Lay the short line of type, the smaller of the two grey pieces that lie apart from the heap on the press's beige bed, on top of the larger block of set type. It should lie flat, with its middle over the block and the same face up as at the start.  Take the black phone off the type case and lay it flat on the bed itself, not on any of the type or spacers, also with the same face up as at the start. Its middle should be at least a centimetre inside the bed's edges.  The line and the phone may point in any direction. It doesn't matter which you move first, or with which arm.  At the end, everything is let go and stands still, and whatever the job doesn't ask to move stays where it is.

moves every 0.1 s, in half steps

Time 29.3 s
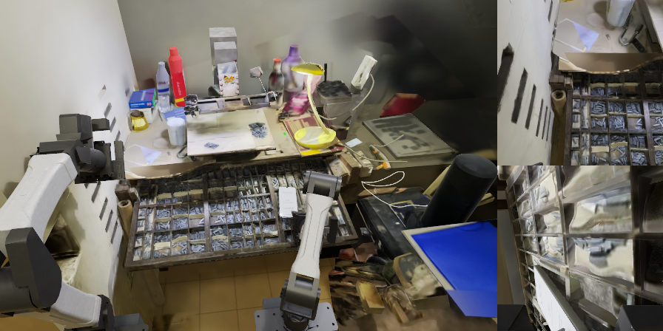C539 R542726451505544590495590456022 L402641408490567574599499514073

R500496500502500499475
R499498498500500500481
R498502496497500499482
R498502496497500499483
R498502496497498499483
R498502496
R498502496
R498492496500500500490
R498482496
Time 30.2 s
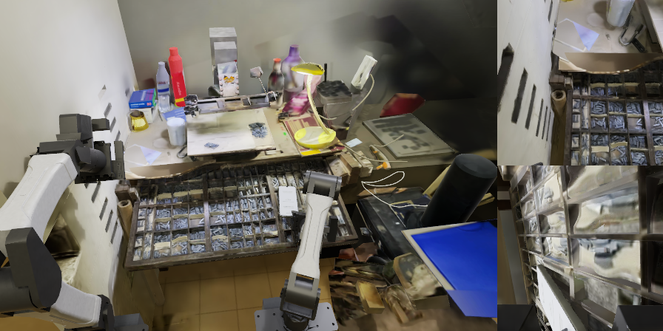C539 R542725451505543590495590457018 L402641408490567574599499514073

R498462496504500498490
R498444496507500497490
R499432498512500497490
R499428498512500497485
R499428498512500497487
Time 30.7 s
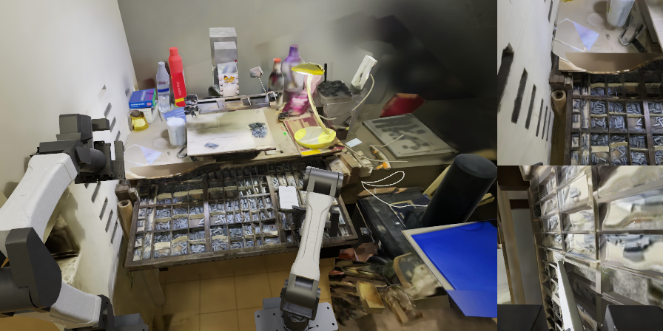C539 R542715451505540592496592461011 L402641408490567574599499514073

R499428498512500497489
R499440498510500498490
R498450496508500499492
R498466496506500499494
R500468500508500499494
